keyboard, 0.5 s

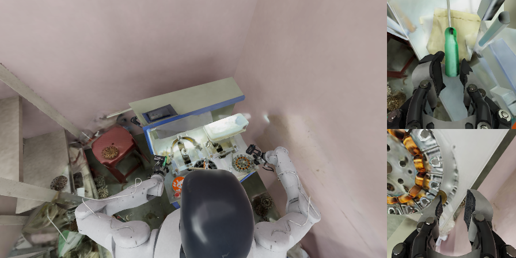R 462 1169 396, -26 94 22, 65 0 76, 33. L -180 1156 354, 8 65 76, 99 3 -13, 21. Camera 1184, 2 88 48, 100 -2 0

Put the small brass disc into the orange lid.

L> z15
